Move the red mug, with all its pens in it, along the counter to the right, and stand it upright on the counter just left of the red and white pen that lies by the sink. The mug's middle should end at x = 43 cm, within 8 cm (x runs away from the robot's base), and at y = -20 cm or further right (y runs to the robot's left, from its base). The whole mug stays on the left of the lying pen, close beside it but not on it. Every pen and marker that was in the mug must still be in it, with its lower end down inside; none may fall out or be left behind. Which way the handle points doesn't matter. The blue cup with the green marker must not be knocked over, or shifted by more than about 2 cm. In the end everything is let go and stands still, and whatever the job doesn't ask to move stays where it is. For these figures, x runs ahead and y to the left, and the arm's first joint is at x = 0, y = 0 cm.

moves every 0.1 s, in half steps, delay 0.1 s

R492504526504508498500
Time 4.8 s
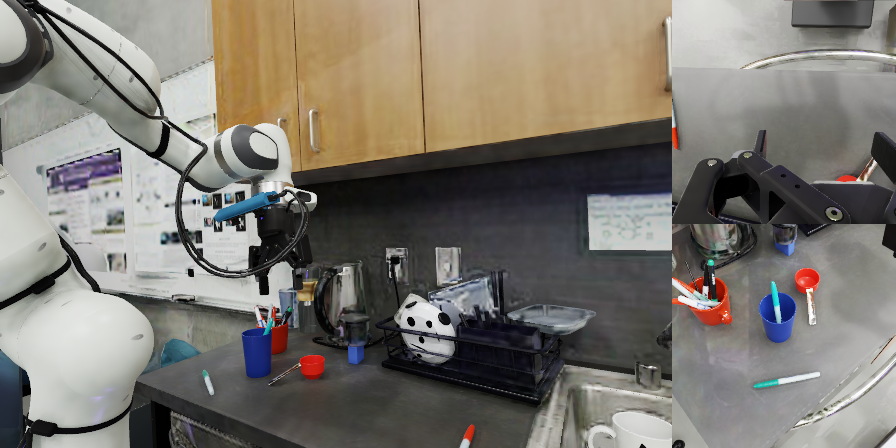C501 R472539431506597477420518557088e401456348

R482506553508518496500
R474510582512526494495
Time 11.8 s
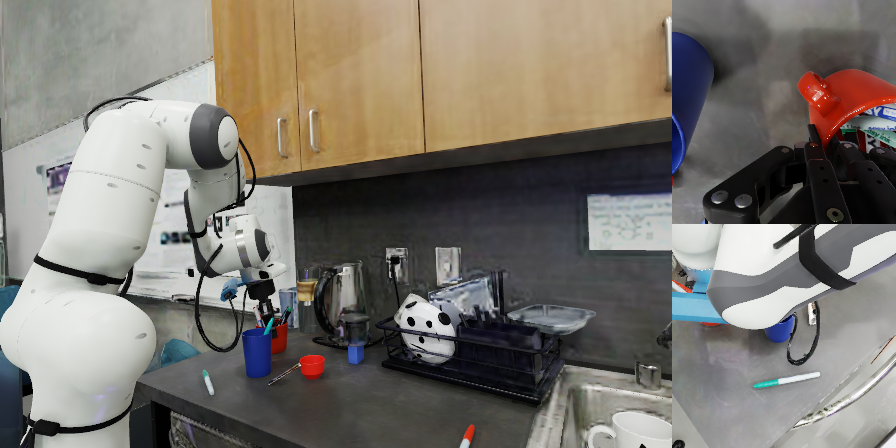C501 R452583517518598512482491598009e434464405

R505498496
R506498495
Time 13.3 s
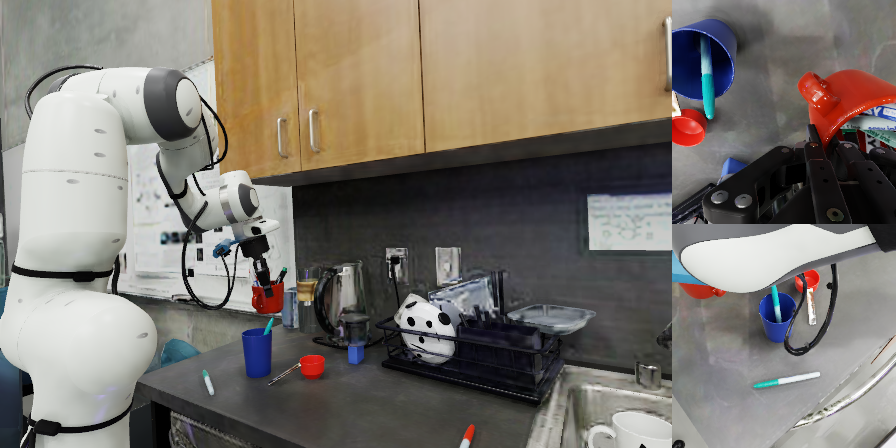C501 R451553514521597514483489598009e424456391

R491488489497496505491
R491488491497496505491
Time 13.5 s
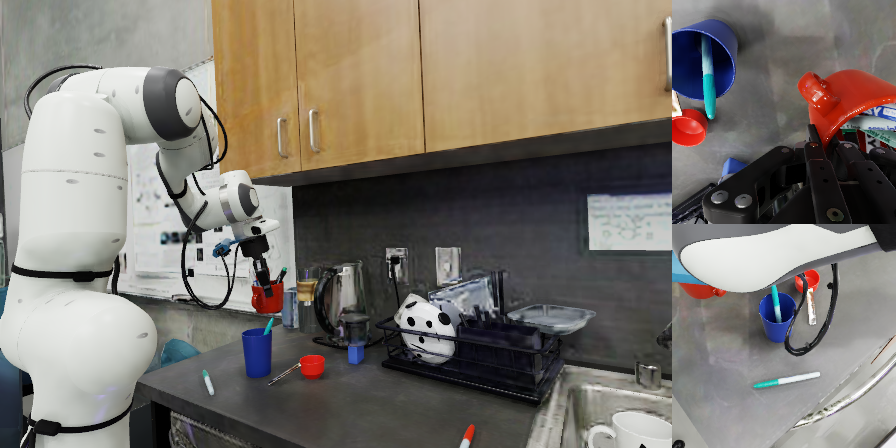C501 R451553514521597514483489598009e423456391

R491488491497496505491
R491486491497496505491
R491486491497496505491
R491486491497496505491
R491486491497496505491
R491486491497496505491
R493486493
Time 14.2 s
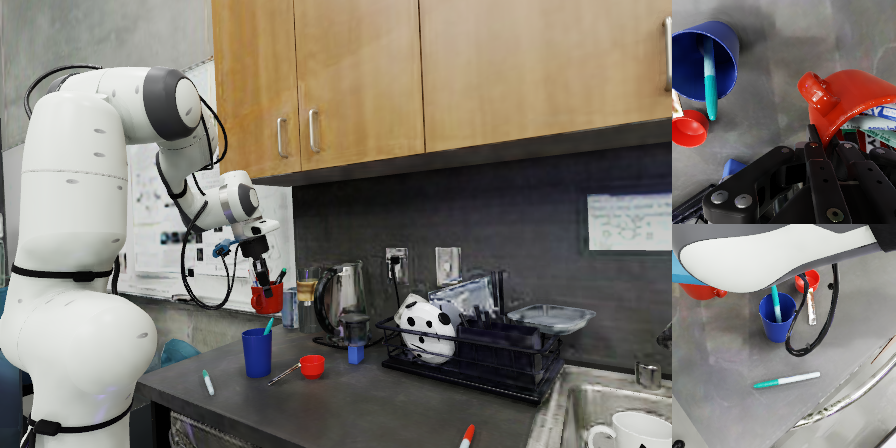C501 R451553513520597513483490598009e423456391

R496484495
R500486497
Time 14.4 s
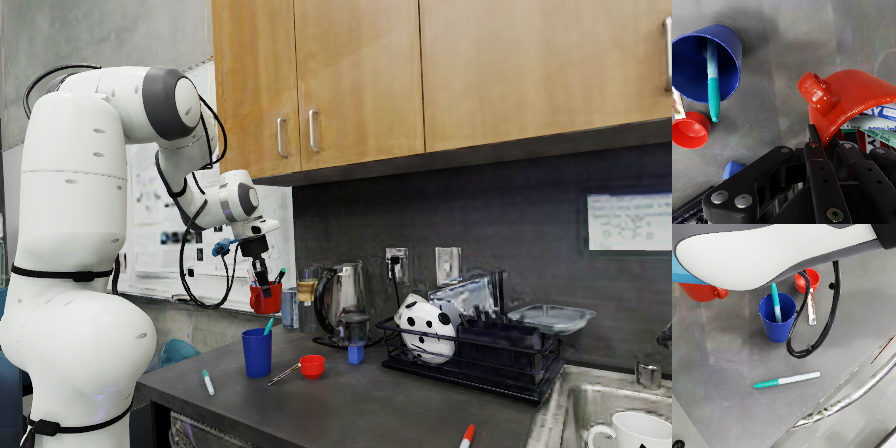C501 R450553513519597513482491598009e423456391

R500490500
R500492500
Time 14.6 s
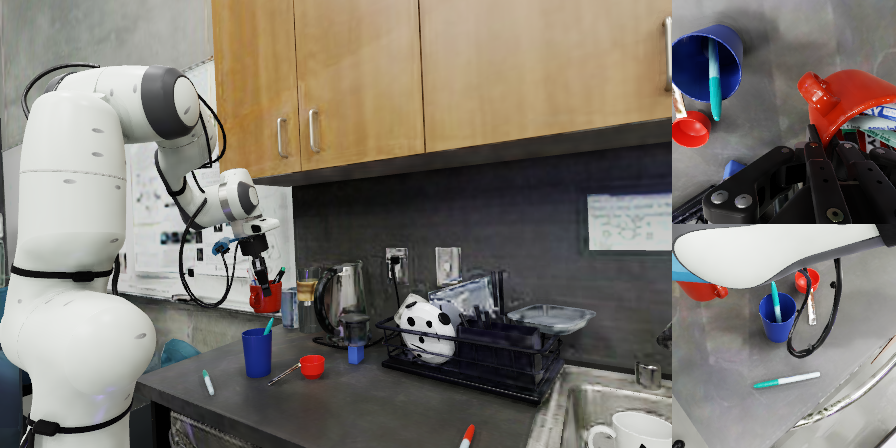C501 R450552512519597513482491598009e423456390

R500494500
R500494500
R500494500
R500494500
R500494500
R500494500
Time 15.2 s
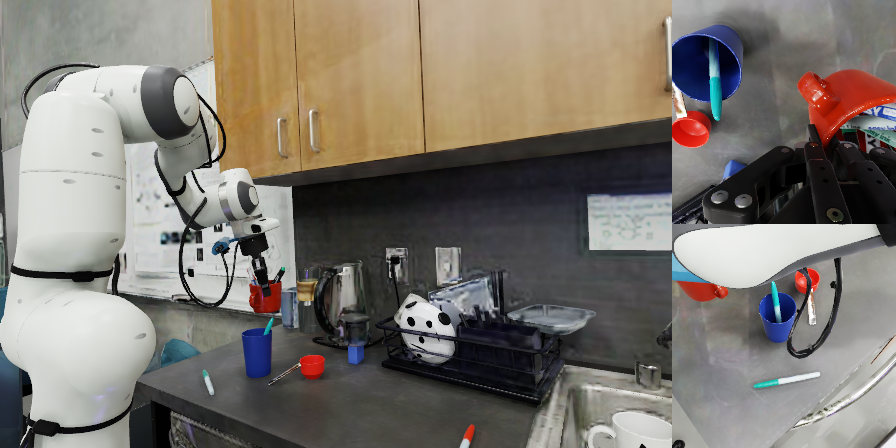C501 R450552512519597513482491598009e423456390

R500494500
hold
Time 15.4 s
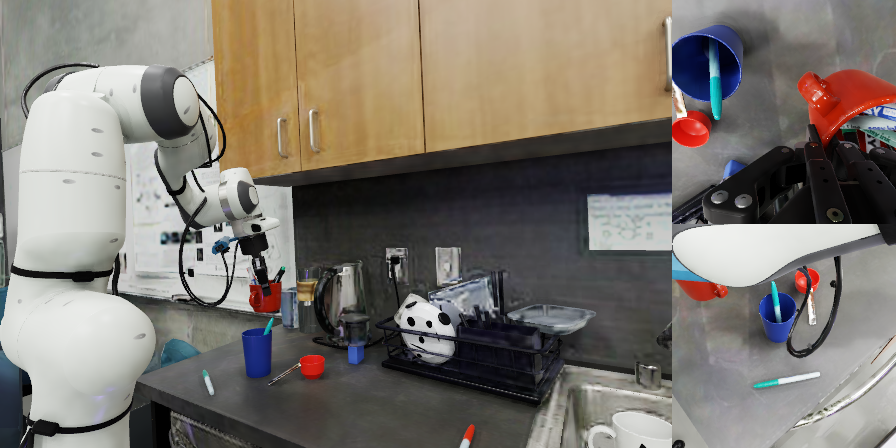C501 R450551512519597513482491598009e423456390

hold
hold
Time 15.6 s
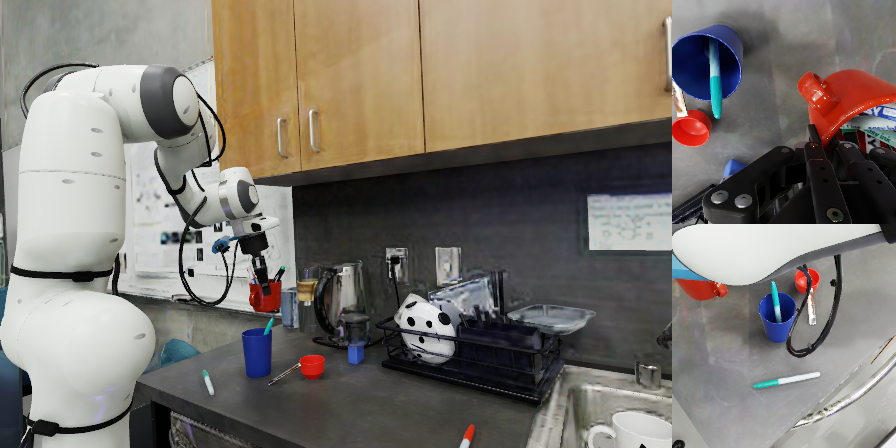C501 R450551512519597513482491598009e423456390

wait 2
R511478488
R522452476
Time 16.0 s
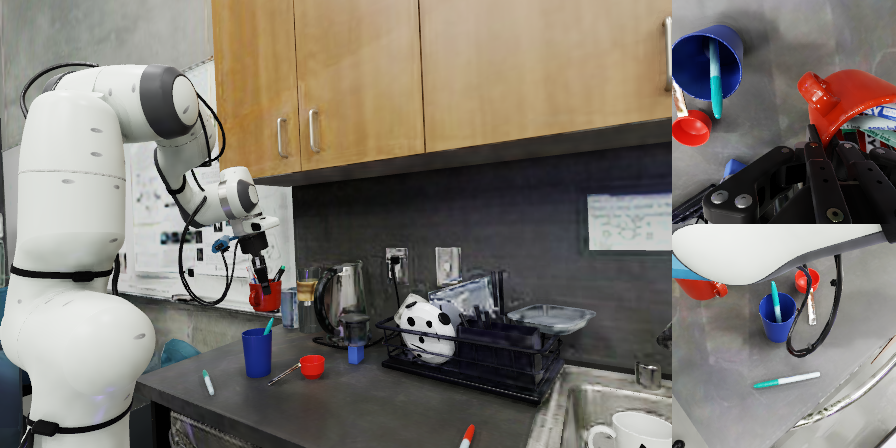C501 R450551512519597513482491598009e423456390

R537444455
R551444438
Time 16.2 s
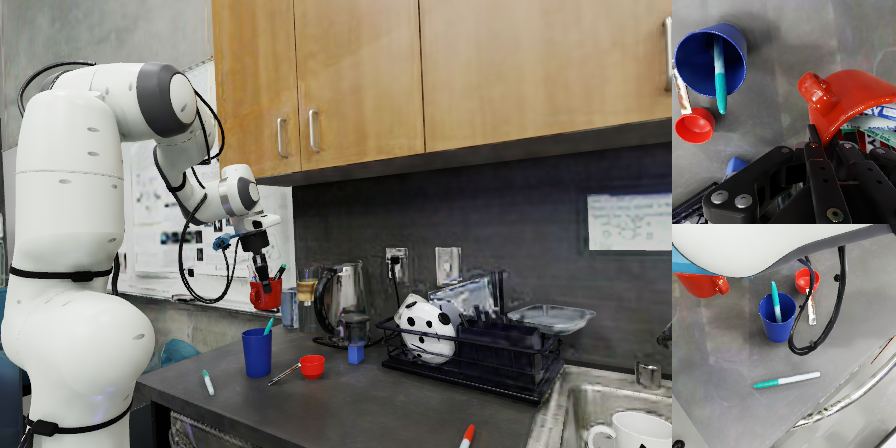C501 R451548511518598512482491598009e422455388

R557454425
R544474438
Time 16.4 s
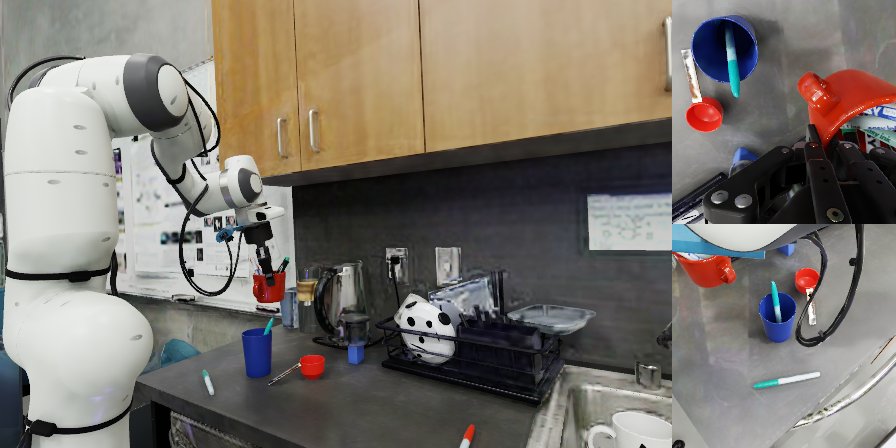C501 R455543508518598513482491598009e420454385

R544492433
R546502427
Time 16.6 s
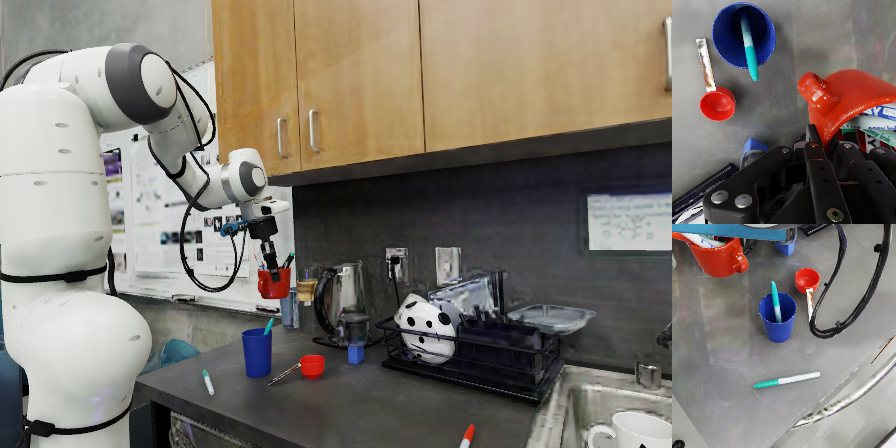C501 R459540502518598513482491598009e418453381

R555506419
R547506436
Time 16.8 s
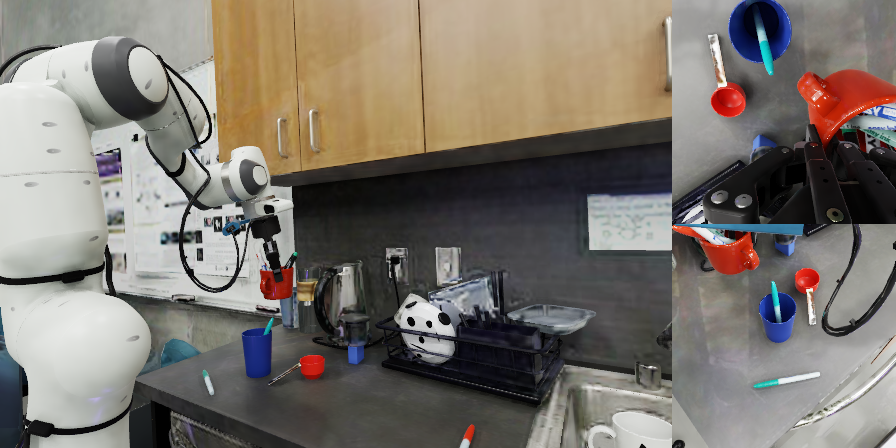C501 R461541499518598512482492598009e417453379

R550504435
R550502435
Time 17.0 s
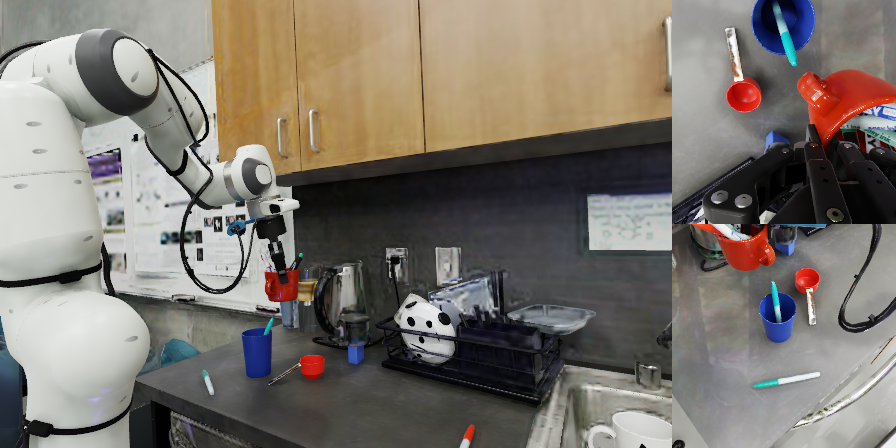C501 R465541493518598511482493598009e415453376

R558504428507500497491
R547502443507500497491
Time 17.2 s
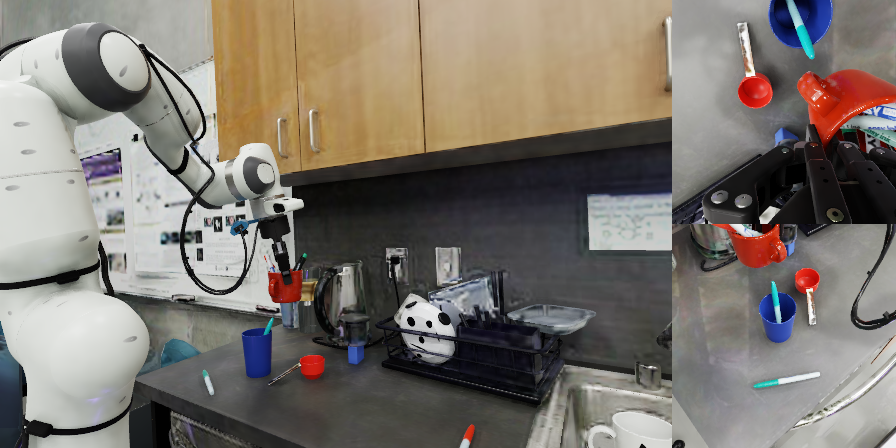C501 R469541489517598510482493598009e414452373

R550504440507500497491
R551504438507500497491
